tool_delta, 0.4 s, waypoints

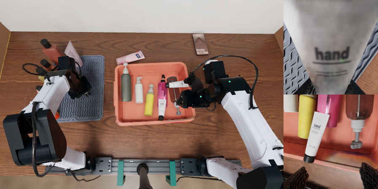R 190 628 205, -39 92 11, 92 37 11, 60. L -273 724 297, 2 98 22, 83 -14 54, 29. Camera 802, 1 93 36, 100 -2 0

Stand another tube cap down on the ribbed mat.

R506472547512440529499 L574495505505570518471
